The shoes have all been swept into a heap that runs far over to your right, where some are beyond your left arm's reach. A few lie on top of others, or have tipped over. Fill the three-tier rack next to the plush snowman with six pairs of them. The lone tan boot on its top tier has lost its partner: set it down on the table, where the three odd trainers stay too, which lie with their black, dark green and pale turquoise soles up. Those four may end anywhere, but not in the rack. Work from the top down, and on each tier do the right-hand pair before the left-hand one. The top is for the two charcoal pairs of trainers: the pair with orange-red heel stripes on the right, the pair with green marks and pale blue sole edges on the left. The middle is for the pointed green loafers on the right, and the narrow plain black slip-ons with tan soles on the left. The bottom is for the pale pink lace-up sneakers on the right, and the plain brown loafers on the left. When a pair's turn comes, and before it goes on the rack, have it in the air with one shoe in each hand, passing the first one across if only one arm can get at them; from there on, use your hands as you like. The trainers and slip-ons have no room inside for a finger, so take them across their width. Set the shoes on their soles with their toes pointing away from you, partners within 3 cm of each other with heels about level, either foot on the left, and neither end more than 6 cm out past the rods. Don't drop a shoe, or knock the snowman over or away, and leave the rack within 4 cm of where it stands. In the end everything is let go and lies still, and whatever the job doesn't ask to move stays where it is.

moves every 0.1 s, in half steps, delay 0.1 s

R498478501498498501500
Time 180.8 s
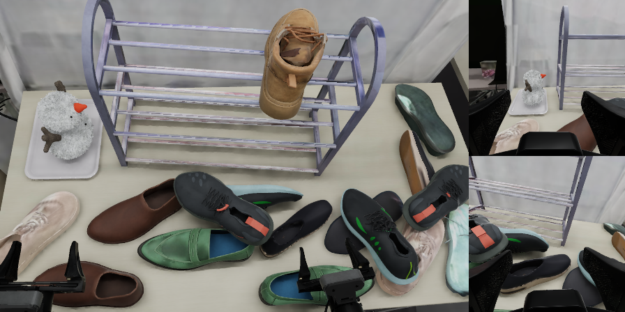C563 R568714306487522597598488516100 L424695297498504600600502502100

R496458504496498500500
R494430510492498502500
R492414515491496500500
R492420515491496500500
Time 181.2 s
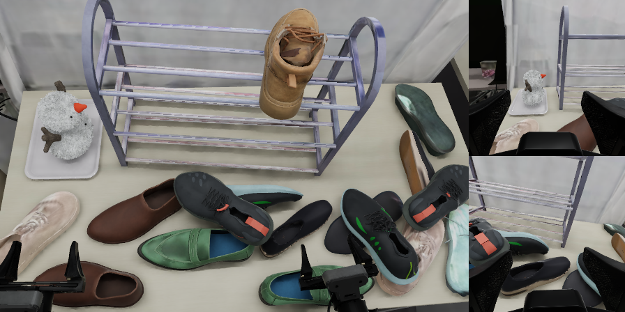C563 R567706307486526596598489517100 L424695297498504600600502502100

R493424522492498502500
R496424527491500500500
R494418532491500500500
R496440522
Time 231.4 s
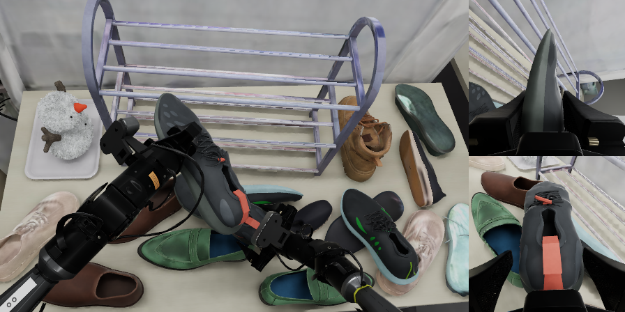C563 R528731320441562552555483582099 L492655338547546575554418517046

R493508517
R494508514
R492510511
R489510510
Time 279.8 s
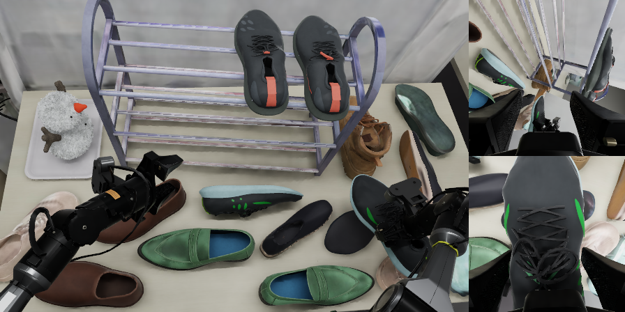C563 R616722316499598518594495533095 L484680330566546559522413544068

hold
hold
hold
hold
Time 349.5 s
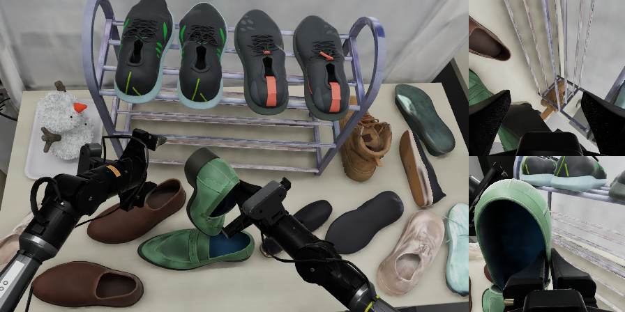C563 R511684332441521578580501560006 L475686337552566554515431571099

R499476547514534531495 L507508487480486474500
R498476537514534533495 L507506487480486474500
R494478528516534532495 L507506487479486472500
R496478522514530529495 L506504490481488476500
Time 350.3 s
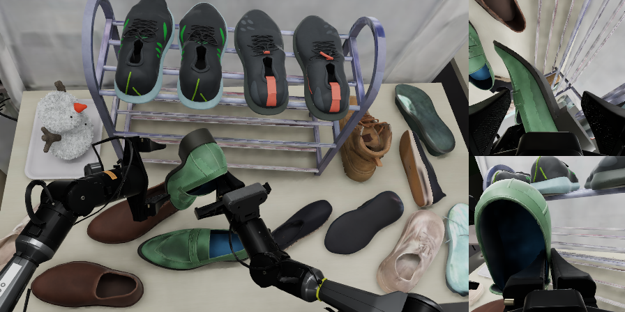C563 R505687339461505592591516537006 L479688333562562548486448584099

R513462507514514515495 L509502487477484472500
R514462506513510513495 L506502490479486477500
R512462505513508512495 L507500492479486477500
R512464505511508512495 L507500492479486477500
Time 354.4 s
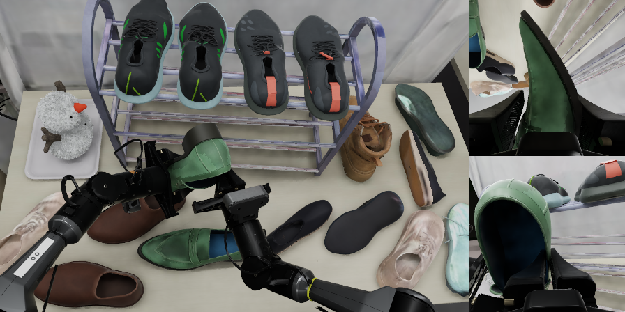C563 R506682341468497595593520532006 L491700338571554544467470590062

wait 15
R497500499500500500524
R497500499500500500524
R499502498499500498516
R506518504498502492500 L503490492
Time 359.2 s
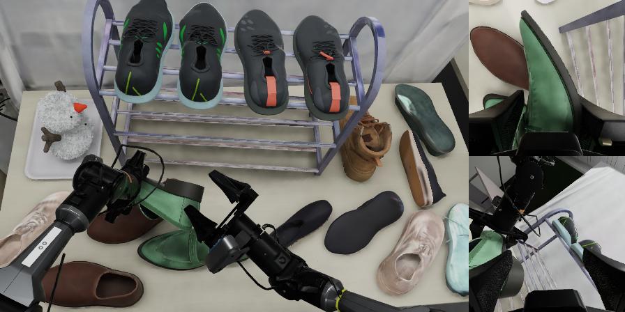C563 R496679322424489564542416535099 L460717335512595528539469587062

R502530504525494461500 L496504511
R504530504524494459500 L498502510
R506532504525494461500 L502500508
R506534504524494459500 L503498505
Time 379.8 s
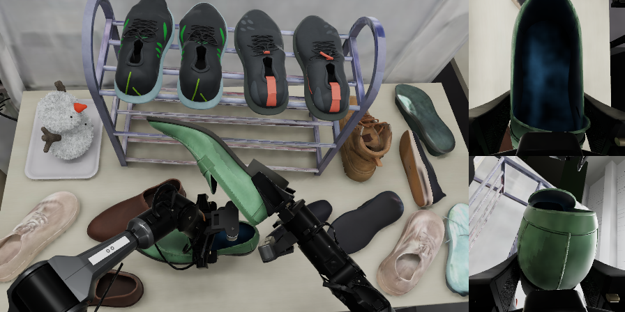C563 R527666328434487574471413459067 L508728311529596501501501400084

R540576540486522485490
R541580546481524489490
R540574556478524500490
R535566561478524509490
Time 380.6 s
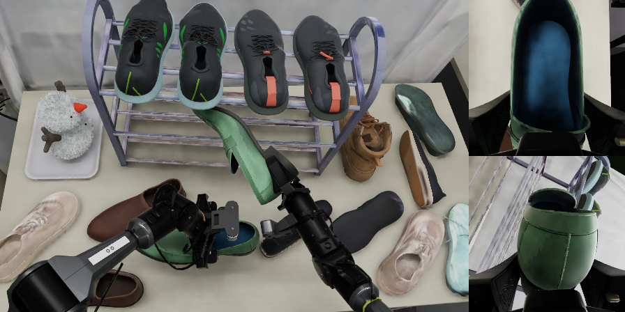C563 R538686345455502589467407486067 L508728311529596501501501400084

R528498551498524528490
R530496550500524527490
R532496546502524526490
R531496543502524526490
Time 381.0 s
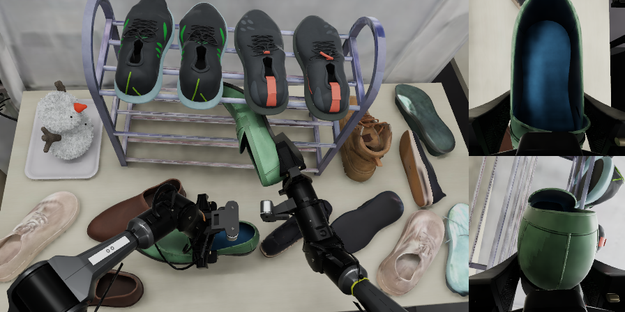C563 R544688354469499595479403492067 L508728311529596501501501400084

R531496538502524526490
R534496536502524526490
R532498533501522524490
R531498529501520524490
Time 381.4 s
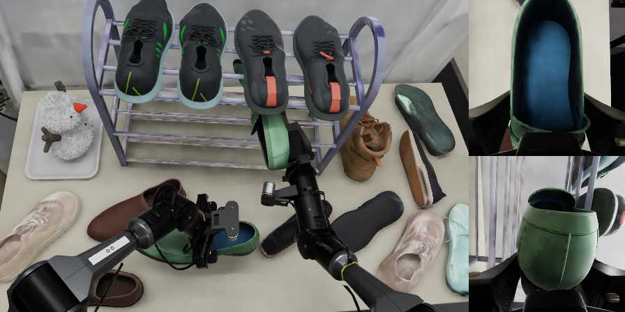C563 R551689361485496599491401495067 L508728311529596501501501400084

R529500526500520527490
R528500524500520527490
R529500521500520527490
R528502520500520527490
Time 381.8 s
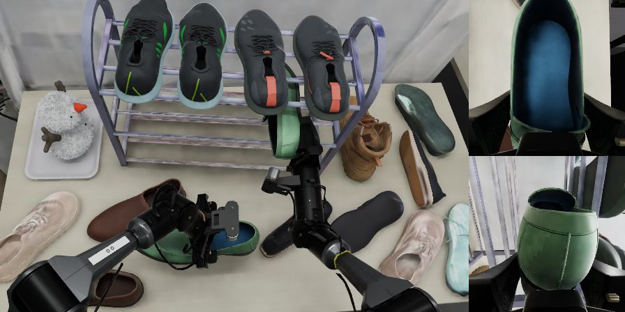C563 R557690366499496600504400496067 L508728311529596501501501400084

R522502516500516527490
R519502515499514530490
R513500513499512530490
R509500513499510530490
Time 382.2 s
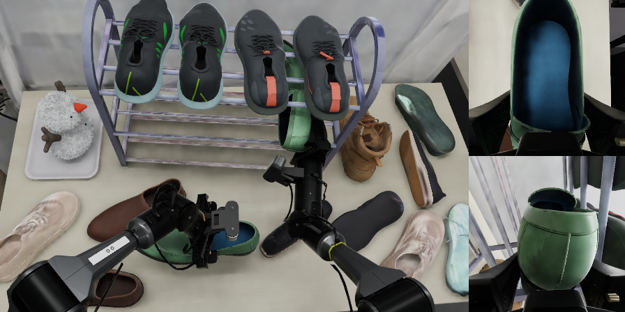C563 R563692369512498599519402496067 L508728311529596501501501400084

R505500511498508528490
R501502511498506528490
R497504508497504526490
R496506509497504526490
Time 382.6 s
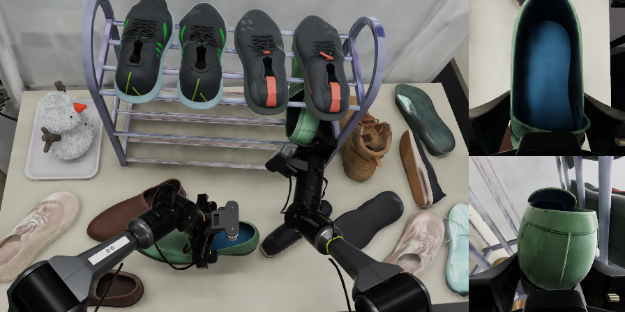C563 R566692371520500598533406493067 L508728311529596501501501400084

R493508508497502524490
R491508509498502523490
R488510506498500523490
R485512505499498525490
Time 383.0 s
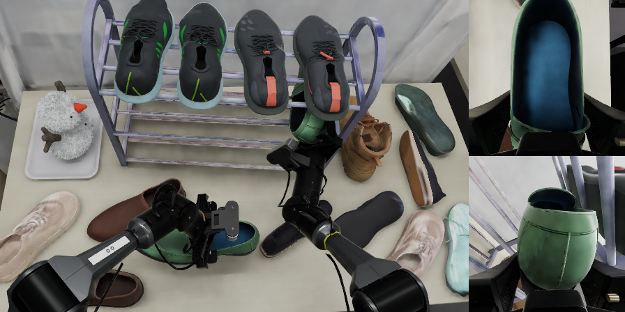C563 R568693372526504596545411491067 L508728311529596501501501400084

R482514505499494530490
R479516504498492532490
R477516503499492534490
R478518500500492536490
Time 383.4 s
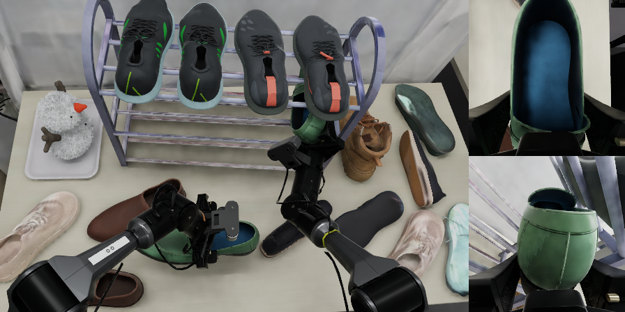C563 R567695373526508596559420490067 L508728311529596501501501400084

R478516500501492538490
R478518500501490538490
R478520500500490536490
R479520499498492537490
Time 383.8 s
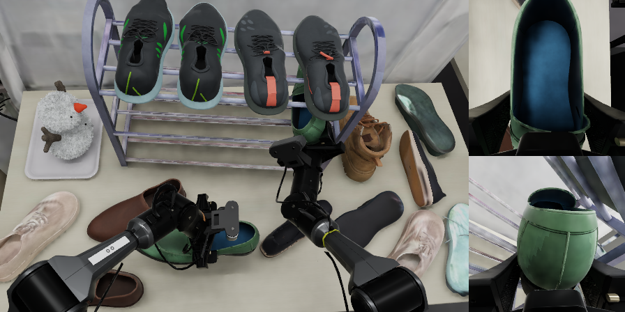C563 R565698373524512596576436489067 L508728311529596501501501400084

R481520498499492534490
R483522497499490534490
R485524497499490534490
R485526497497490533490
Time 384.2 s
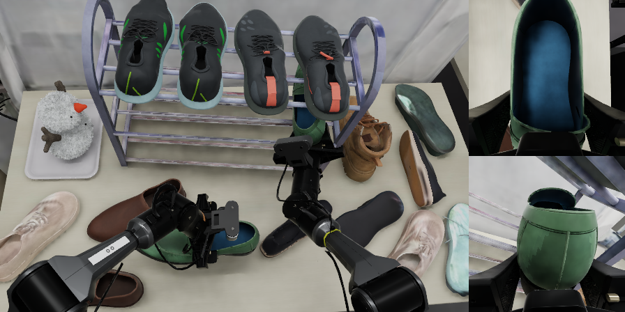C563 R564700373522515596588453488067 L508728311529596501501501400084

R487528496497490533490
R488528495498492532490
R491528496497492530490
R491530496497492529490
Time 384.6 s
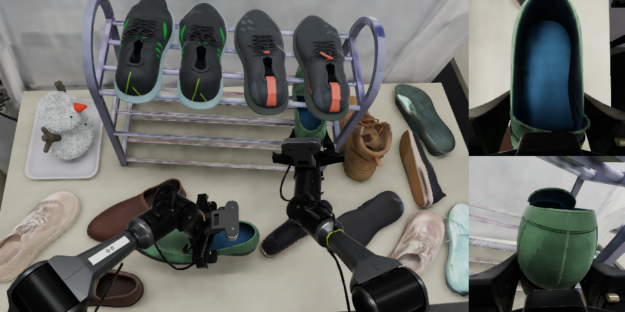C563 R564703373518518597595472487067 L508728311529596501501501400084

R491530496497490524490
R490528494497490520490
R489522492496492509490
R487516493496492502490
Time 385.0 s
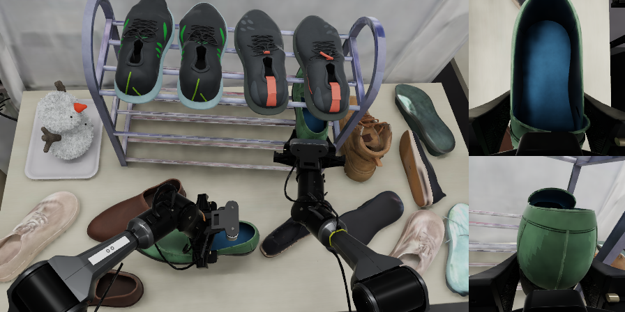C563 R564706373515520597598487488066 L508728311529596501501501400084

R490512494496492497522
R490510494496494496522
R492510493496494496518
R488522490491492496500
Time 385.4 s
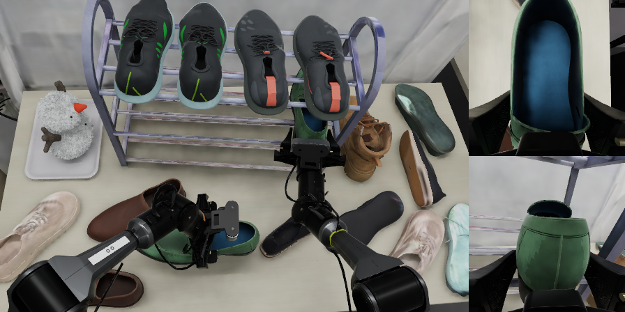C563 R564703374515517597598487487087 L508728311529596501501501400084

R488530490489492496500
R491530491489494496500
R494526492490496498500
R493510477493498499500
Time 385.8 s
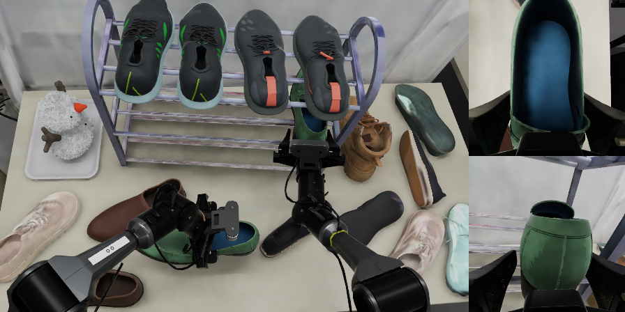C563 R563705373513519597598486490088 L508728311529596501501501400084

R494496461
R494484449
R492482448
R493486452
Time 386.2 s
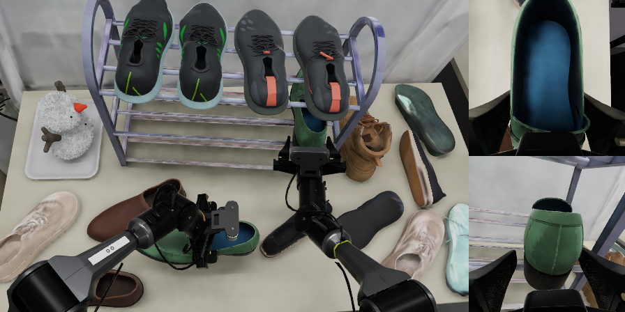C563 R562703366512520597598485491088 L508728311529596501501501400084

R496492466
R499492471
R499492476
R499492476
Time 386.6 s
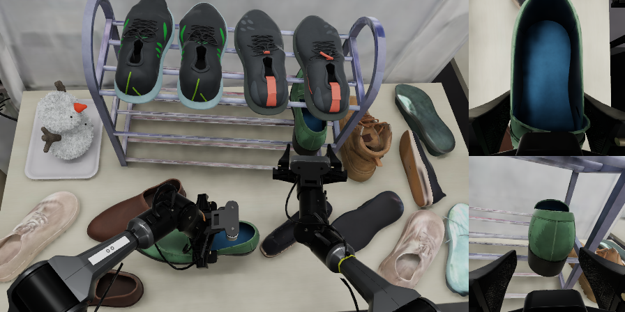C563 R561701361512521597598485491088 L508728311529596501501501400084

R499494480
R500492482
R503492483
R503492483
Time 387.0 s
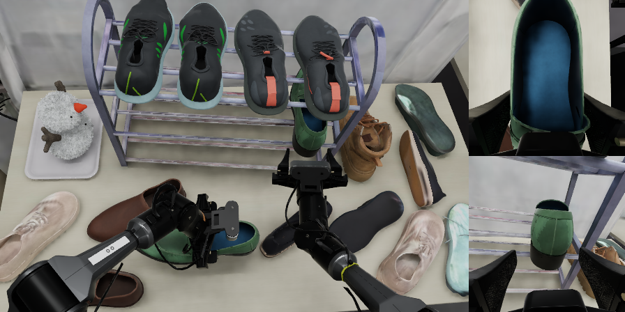C563 R560700358511521597599485492088 L508728311529596501501501400084

R502494486
R503496492
R504496496
R504498498
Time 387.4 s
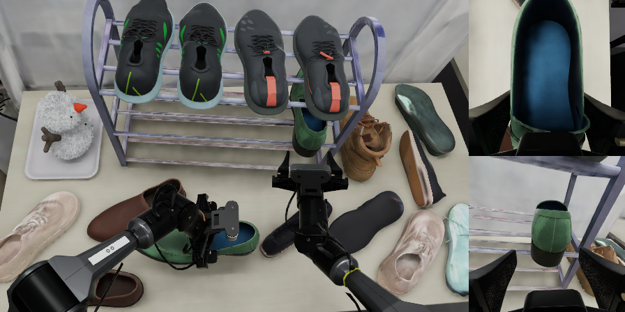C563 R560700356512521597599485492088 L508728311529596501501501400084

R504498498
R504498498
R504498498
hold
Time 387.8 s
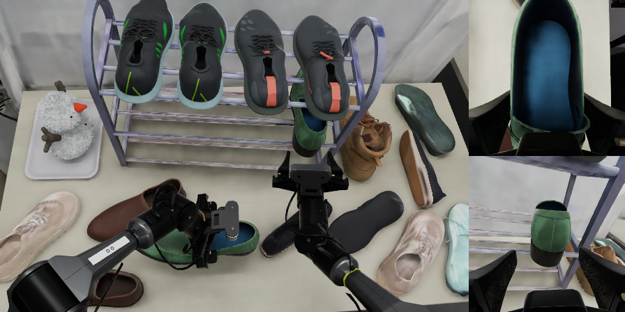C563 R560700356512521597598485491088 L508728311529596501501501400084

hold
hold
hold
hold
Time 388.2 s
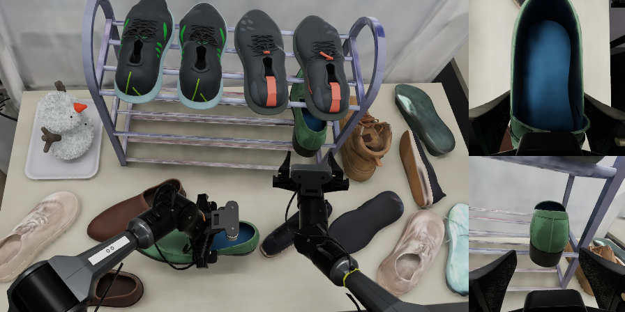C563 R561699356513521597598485490088 L508727311529596501501501400084

L497490513506502499490
L496480527513504498490
L494464546524508495490
L490452561532512493490
L487442567539514494490
L488434569542516494490
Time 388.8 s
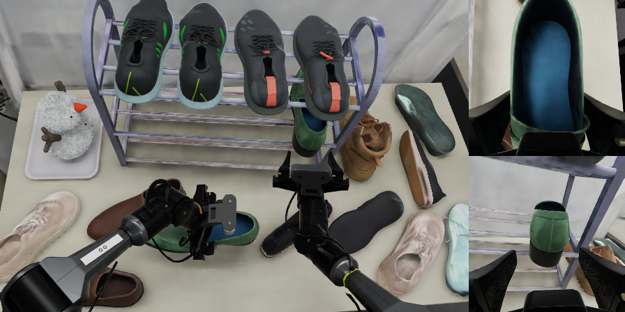C563 R561699356513521597598485490088 L506721318533594512496514401084

L490450552532512497490
L491446545535516498490
L492440542538518499490
L490430539542524499490
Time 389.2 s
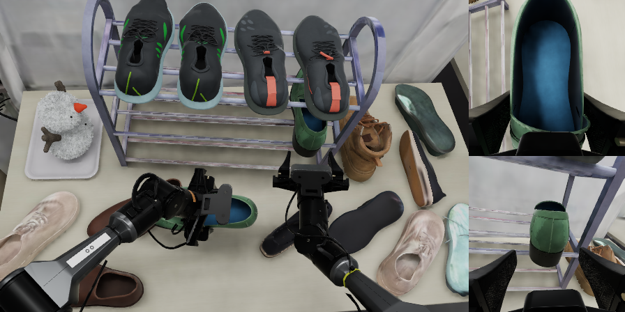C563 R561699356513521597598485490088 L505712325537590524488530405084

L491422536545526500490
R493498495502496495512 L494422528546528502490
R487494488504492489512 L495424521545528504490
R478488480507486483507 L495426516544530507490
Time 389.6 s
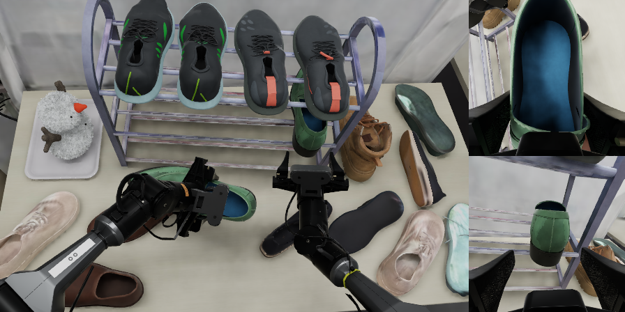C563 R560699355512520597598484492098 L504701328541583536474549417084

R471484474509480478500 L495426512544530507490
R463480467511476472500 L496428506544530507490
R460478464514474470500 L498430501542530508490
R458478461517472467500 L498432496543530510490
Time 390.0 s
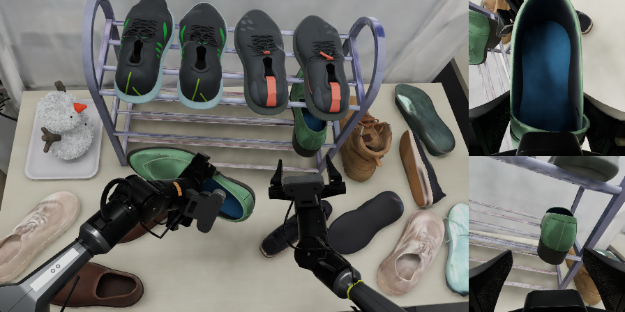C563 R555697350502514599595470503099 L502691328545577544459562433084

R458478456520472468500 L499434494543532510490
R457478455520472468500 L502438490539530510490
R456480453520472468500 L505444488536528509490
R458482452522470469500 L506462495526518507490
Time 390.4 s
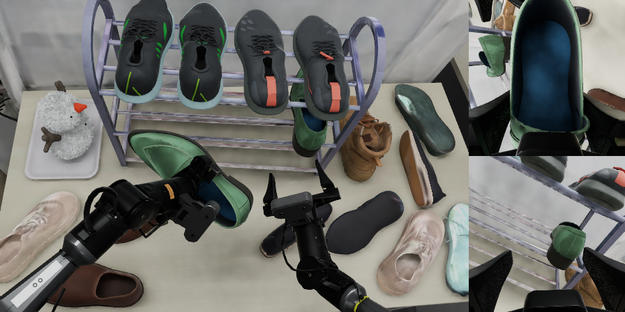C563 R548694342487505599587453514099 L501682325549571550446570453084

R459482449522470469500 L504476500517510503490
R458484447523470470500 L504486504512504501490
R457486446524470472500 L505490506509502500490
R458490443524470472500 L505490506507502501490
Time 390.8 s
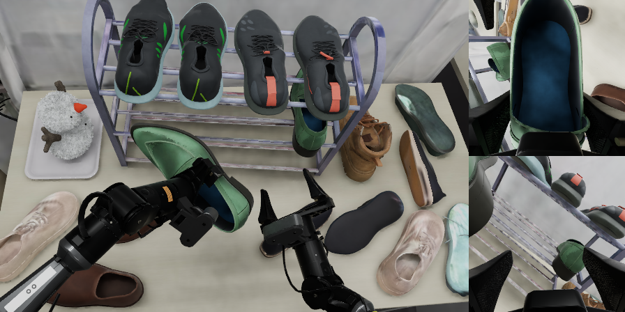C563 R541692333470497595575437521099 L502680325550570551443571458084

R457490441525470474500 L505490506506502499490
R454492440525470474500 L503490505506500499490
R454494440526470476500 L503492505
R468496460519480484500 L504494504
